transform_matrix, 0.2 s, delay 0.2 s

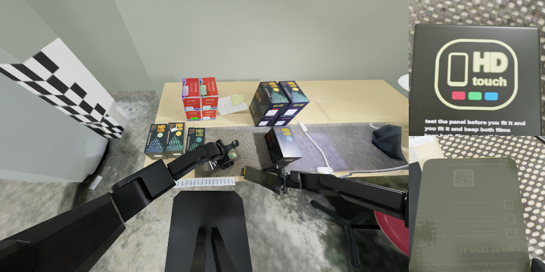R 321 -265 35, 24 73 -64, 95 -33 -1, 71. L 439 -91 26, 20 -51 -84, -92 -38 1, 98. Base. Camera 217 26 627, 50 1 -87, 1 -100 0
right matrix: 0.219 0.946 0.241 0.321 0.605 -0.325 0.727 -0.265 0.766 -0.013 -0.643 0.035; gripper: 0.071
left matrix: 0.324 -0.924 0.205 0.439 -0.772 -0.383 -0.507 -0.091 0.547 0.006 -0.837 0.026; gripper: 0.098
base: 0.000 0.000 0.000

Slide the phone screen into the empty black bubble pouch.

right matrix: 0.220 0.945 0.241 0.321 0.606 -0.326 0.725 -0.265 0.764 -0.014 -0.645 0.035; gripper: 0.066
left matrix: 0.318 -0.927 0.198 0.437 -0.775 -0.374 -0.509 -0.092 0.546 0.008 -0.838 0.017; gripper: 0.100
base: 0.000 0.000 0.001
